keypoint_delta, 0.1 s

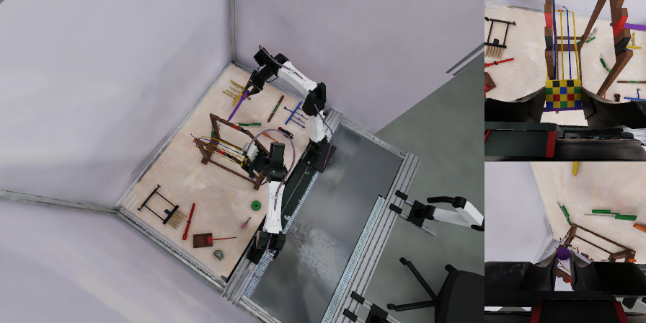R 27 1073 695, -60 79 -10, 75 50 -44, 24. L 31 1024 303, -72 55 43, 49 -5 87, 72. Camera 1298, 1 96 28, 100 -1 0

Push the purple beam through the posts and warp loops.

R498501504517511494481487514 L500500500480502464520498536
